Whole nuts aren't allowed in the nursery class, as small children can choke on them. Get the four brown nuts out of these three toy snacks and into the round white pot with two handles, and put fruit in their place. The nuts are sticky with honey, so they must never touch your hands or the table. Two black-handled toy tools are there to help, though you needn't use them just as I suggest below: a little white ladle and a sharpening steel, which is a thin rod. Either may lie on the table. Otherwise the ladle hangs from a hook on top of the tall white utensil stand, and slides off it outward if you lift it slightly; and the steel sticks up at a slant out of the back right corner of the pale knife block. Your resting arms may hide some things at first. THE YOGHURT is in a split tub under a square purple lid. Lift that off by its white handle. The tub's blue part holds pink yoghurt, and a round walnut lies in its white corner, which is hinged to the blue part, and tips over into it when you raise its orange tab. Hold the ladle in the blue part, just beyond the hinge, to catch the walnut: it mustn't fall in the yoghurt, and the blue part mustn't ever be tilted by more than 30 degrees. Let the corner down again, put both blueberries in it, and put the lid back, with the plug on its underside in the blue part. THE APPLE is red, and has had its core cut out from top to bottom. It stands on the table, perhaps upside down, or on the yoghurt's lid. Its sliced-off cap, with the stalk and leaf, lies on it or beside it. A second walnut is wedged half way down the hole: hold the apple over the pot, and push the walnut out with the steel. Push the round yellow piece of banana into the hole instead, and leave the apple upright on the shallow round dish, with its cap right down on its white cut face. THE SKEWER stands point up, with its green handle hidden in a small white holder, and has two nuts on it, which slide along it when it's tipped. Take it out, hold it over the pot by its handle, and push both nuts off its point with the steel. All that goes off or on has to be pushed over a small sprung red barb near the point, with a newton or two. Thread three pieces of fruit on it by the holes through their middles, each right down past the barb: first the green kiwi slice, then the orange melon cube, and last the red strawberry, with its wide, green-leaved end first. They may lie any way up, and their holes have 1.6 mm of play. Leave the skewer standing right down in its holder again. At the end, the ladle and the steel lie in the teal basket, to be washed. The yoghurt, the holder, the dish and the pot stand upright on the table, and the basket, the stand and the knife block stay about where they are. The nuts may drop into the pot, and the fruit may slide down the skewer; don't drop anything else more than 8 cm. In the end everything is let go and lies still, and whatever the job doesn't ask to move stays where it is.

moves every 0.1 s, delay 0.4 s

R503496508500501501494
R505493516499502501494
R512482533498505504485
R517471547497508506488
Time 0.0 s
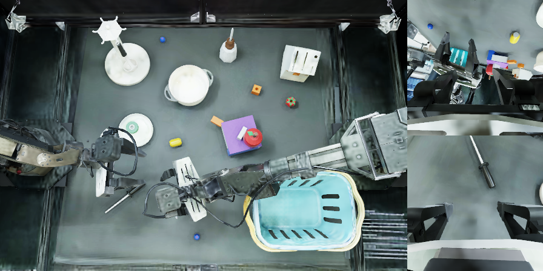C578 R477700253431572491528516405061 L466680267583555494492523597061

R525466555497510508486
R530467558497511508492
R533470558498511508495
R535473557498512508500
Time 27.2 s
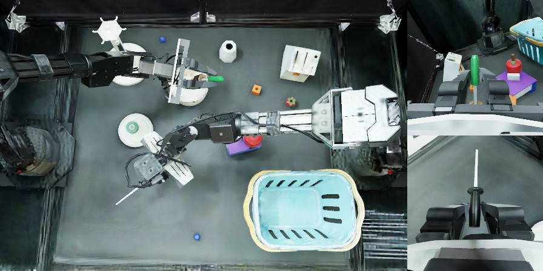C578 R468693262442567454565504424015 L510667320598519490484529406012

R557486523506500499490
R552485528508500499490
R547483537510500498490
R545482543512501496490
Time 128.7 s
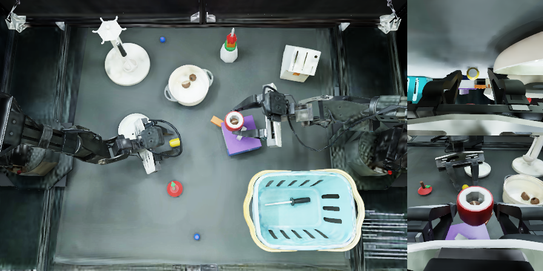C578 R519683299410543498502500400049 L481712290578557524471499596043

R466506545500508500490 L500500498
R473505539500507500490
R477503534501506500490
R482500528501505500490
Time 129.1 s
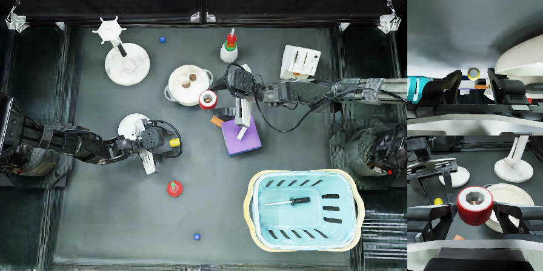C578 R502686314411545506493500400049 L481712290579557524471499596043

R486498524501505501490
R491497518500504501490
R494496515500503501490
R497494512 L499500501500499501460
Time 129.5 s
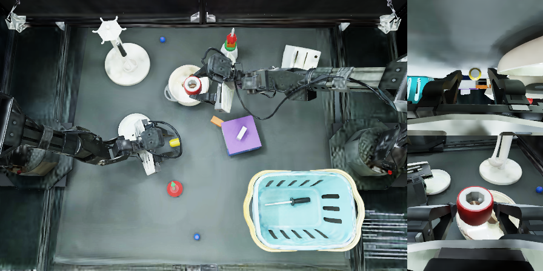C578 R493690325412547511487500401049 L482712289579557524472500596043

R498493510 L499500501500499501460
R499492509 L501499500500500500471
R499492508 L501499500500500500480
R499492508 L501498500500500500480
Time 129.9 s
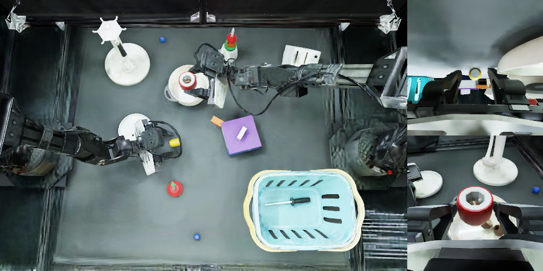C578 R490692328413547513485499401049 L481712289579557524471500596037

R499491508 L501499500500500500480
R499493506
R499494504
R499495502
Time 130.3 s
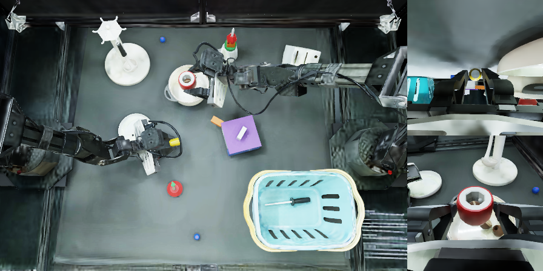C578 R490692329413547513485499401049 L481712289578558524471500596021

R500497501
R500496501
R500497500
R500496500
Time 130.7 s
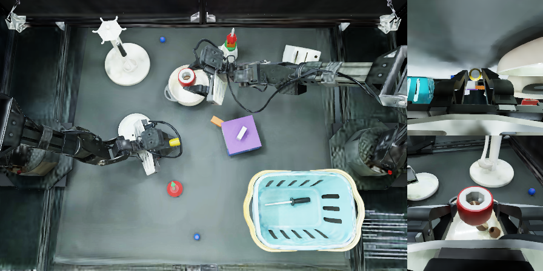C578 R490691330413547514484500401049 L481712289578558524471500596021

R499497499
hold
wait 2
L500494500
L501488500
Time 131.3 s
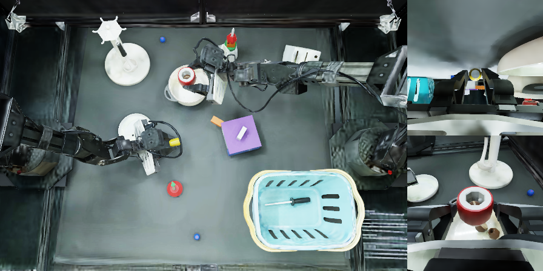C578 R490690330413546515483500401049 L481712289578558524471500596021

L500477501
L500470501499499500490
L502470501493497500490
L502476501488495501490
L503485503483492502490
L504492505479490503490
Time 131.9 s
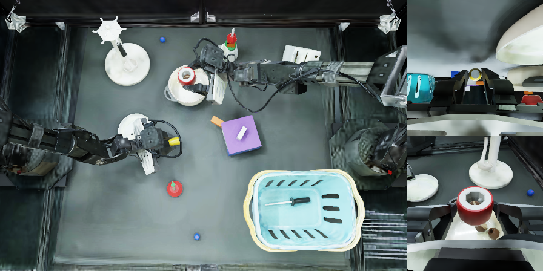C578 R490690330413547515483500401049 L481707289578558524472499596021

L504494505477488504490
L504494506477488505490
L504491504476488504490
L503490505476488504490
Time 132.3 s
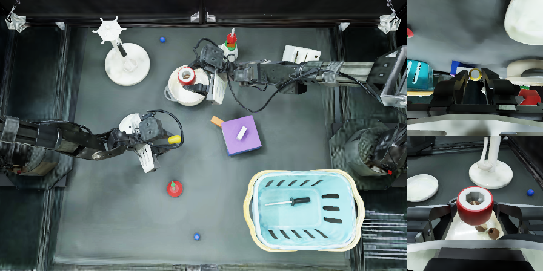C578 R490690331413547515483500401049 L482700289576562519466513593021

L502488505476488505490
L501486505476488505490
L499482505473485506490
L497478506471483507490
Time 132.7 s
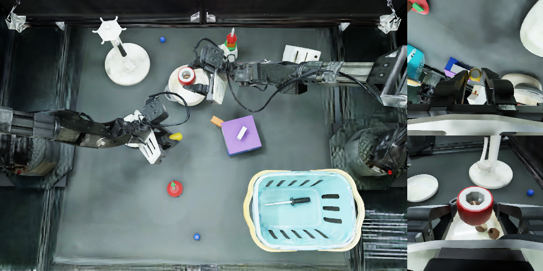C578 R490690331413547515483500401049 L483698290570571511451536580021

L494473507470483509490
L490470508470483510490
L486466509471483512490
L483463509471483513490
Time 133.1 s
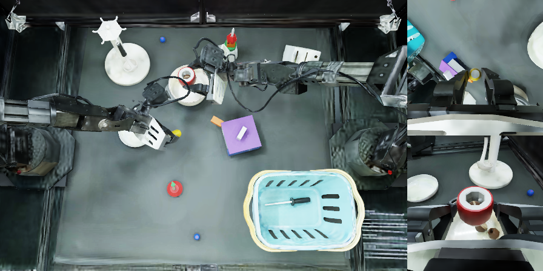C578 R490690331413547515483500401049 L482693291564577499436554555021

L481462510472483514490
L480461511473482515490
L493464520476483515490
L506469527479485515490
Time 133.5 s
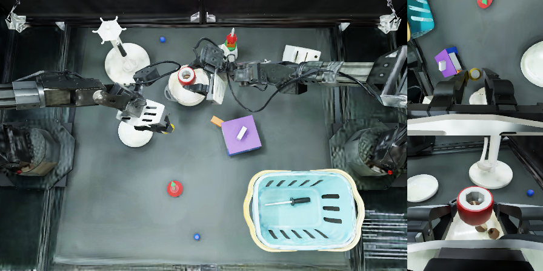C578 R490690331413546515483500401049 L478683293555581482420558517021

L523481539481487514490
L534491547483488514490
L534499550485489513490
L531502550486490511490
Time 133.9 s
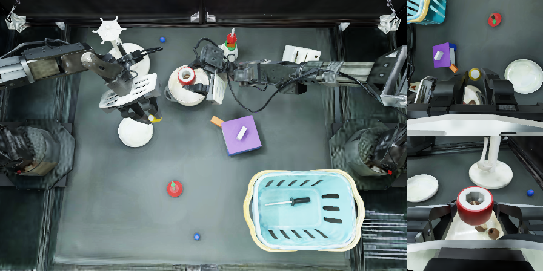C578 R490690331413546515483500401049 L473670298547582467412543482021

L523505544488492510490
L518506538490492508490
L512506530492494507490
L509506524493495505490
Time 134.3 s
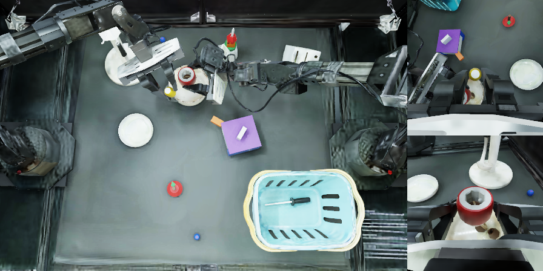C578 R490690331413546515483500401049 L483667313539582457410523462021

L506507517495496504490
L504507512496497503490
L503508507498498501490
L502510504
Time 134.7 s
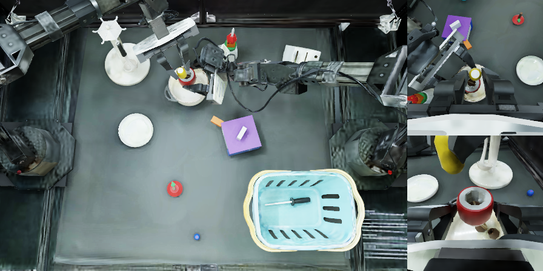C578 R490690331413546515483500401049 L489670326534580451412509453021

L501508503
L499507501
L498505500
L498503500
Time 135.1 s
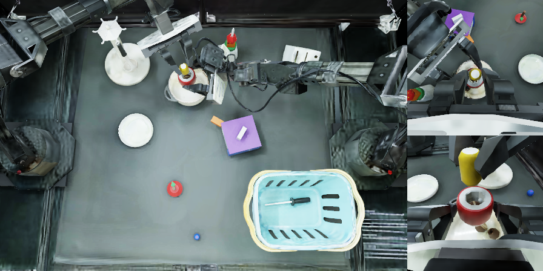C578 R490690331413546515483500401049 L490674329533580449413505451021

L498502500
L498502500
L498502499
hold
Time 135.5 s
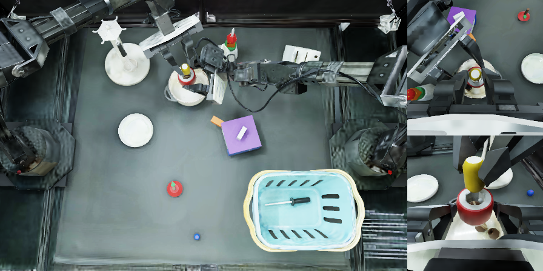C578 R490690331413546515483500401049 L491675330534580450413506451021

hold
hold
hold
hold
hold
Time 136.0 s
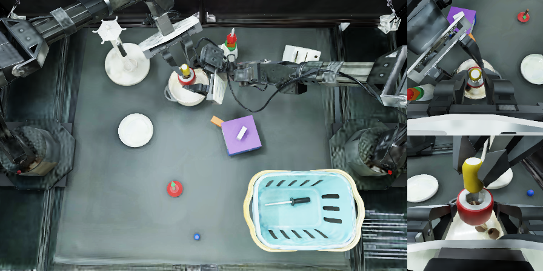C578 R490690331413546515483500401049 L490676330534579449414505450021

hold
L499501500
L498501499
L498503499
L498501500
L499500500
hold
L500499500
L500500500
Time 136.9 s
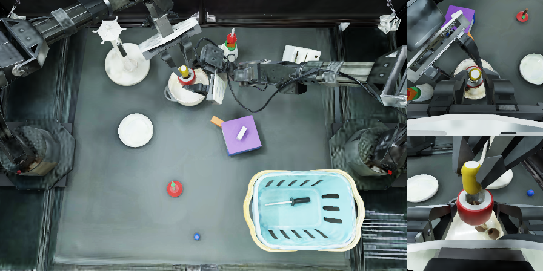C578 R490690331413546515483500401049 L490677329533579449414504450021

L500500500
L500502499
L501503499
L501504499
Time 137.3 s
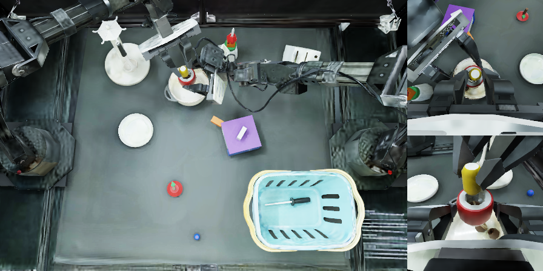C578 R490690331413546515483500401049 L489678329533579449414504450021

L501505500
L501506499
L501506500
L502507500
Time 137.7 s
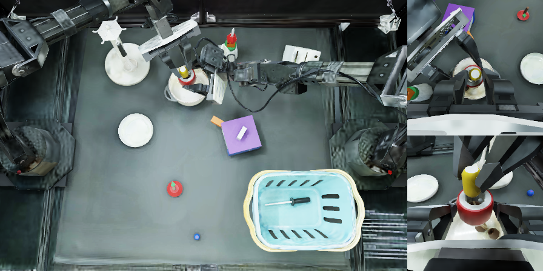C578 R490690331413546515483500401049 L489679329534579449414504450021

L502508500
L501507499
L500506499
L500504499
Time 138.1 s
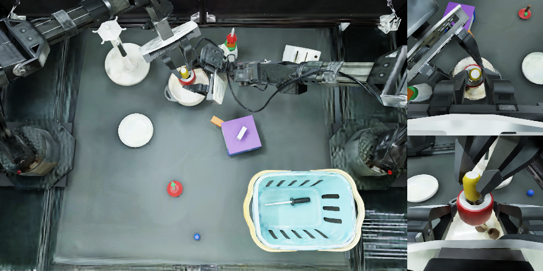C578 R490690331413546515483500401049 L490680330534579449414505450021

L500502499
hold
hold
hold
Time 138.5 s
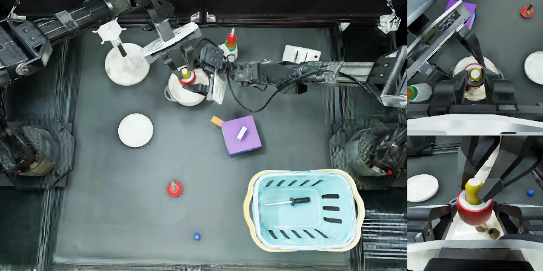C578 R490690330413546515483500401049 L490682330535579449414505449021

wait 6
L500500500500500501514
hold
L500495500500500500511
L501488499
L501483501
L501477501
L502476502
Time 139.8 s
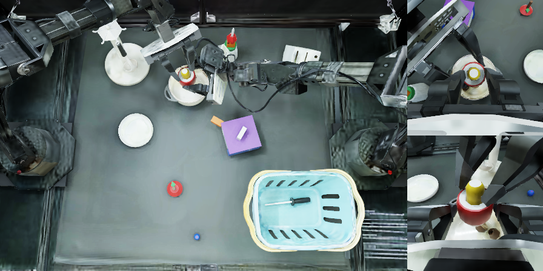C578 R490690330413546515483500401049 L490683330533580449413504450033

L503477502502499497500
L504481502502499497495
L504483502502500497495
L503485503502499497484
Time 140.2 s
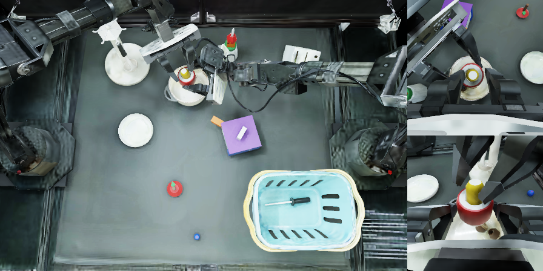C578 R490690330413546515483500401049 L489682329531579448413502450033

L503485502502499497486
L503487502502499497492
L503488501
L503489502
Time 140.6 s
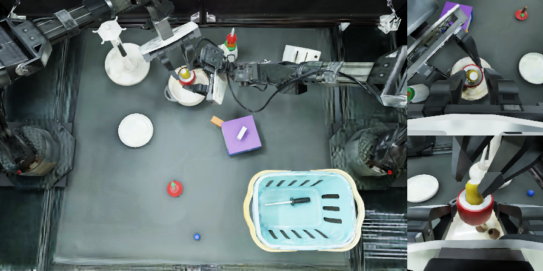C578 R490690330413546515483500401049 L489680329532579448413502450027

L502492502
L501496501500500499489
hold
L501503501
